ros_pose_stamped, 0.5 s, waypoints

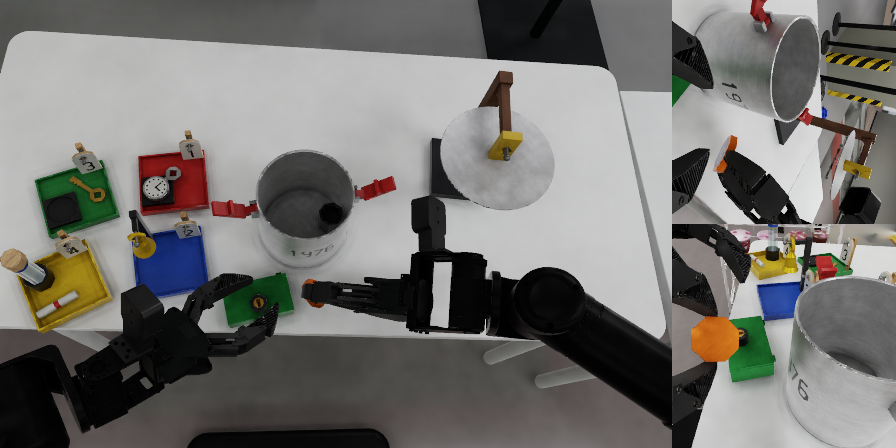R 370 -26 132, 18 70 -69, 0 -70 -71, 43. L 371 57 146, 57 -74 -35, -71 -66 23, 53. Camera 168 21 962, 36 -9 -93, -2 -100 8
right_pose: {position: {x: 0.3698, y: -0.0256, z: 0.1324}, orientation: {x: -0.919, y: 0.035, z: -0.084, w: 0.383}}
right_gripper: {position: 0.0434}
left_pose: {position: {x: 0.3709, y: 0.0570, z: 0.1456}, orientation: {x: 0.776, y: -0.269, z: 0.477, w: 0.312}}
left_gripper: {position: 0.0534}

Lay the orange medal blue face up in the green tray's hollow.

right_pose: {position: {x: 0.3771, y: -0.0117, z: 0.1694}, orientation: {x: -0.811, y: 0.124, z: 0.017, w: 0.572}}
right_gripper: {position: 0.0000}
left_pose: {position: {x: 0.3753, y: 0.0527, z: 0.2199}, orientation: {x: 0.662, y: -0.275, z: 0.507, w: 0.479}}
left_gripper: {position: 0.0598}
